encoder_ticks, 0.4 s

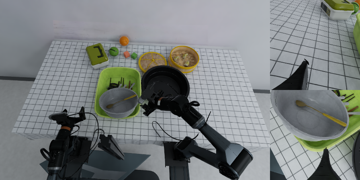R joints 41 60 -55 13 51 -22, 194 -90 226, 38 48 -79, 84 -54 7, 52. L joints 3 1 2 0 23 -14, 172 308 117, 93 5 -37, 13 -97 19, 100. Camera -107 -42 908, 47 1 -88, 4 -100 1
2512,2726,1426,2197,2632,1796,52,2085,2055,2072,2052,2304,1894,100

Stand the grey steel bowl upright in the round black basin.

2690,3006,1180,2264,2761,1656,36,2085,2055,2072,2052,2304,1894,100
